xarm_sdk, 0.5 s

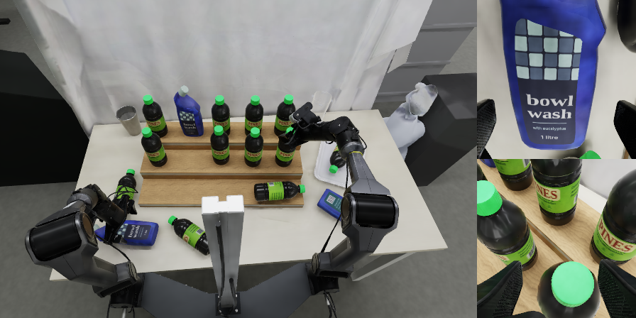R 416 -231 264, 55 50 -67, 67 -75 -1, 62. L 188 333 80, -4 -16 -99, 98 -18 -1, 96. Camera -159 -22 976, 56 -4 -83, -6 -100 0
right.set_servo_cartesian([415.5, -230.9, 263.9, -178.8, -47.9, 40.9])
right.set_gripper_position(527)
left.set_servo_cartesian([187.9, 332.7, 79.6, -179.4, 9.7, 79.7])
left.set_gripper_position(819)

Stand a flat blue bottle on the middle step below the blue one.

right.set_servo_cartesian([401.9, -243.1, 280.0, -178.8, -47.7, 40.9])
right.set_gripper_position(530)
left.set_servo_cartesian([184.3, 329.2, 24.4, -180.2, 10.2, 79.8])
left.set_gripper_position(828)
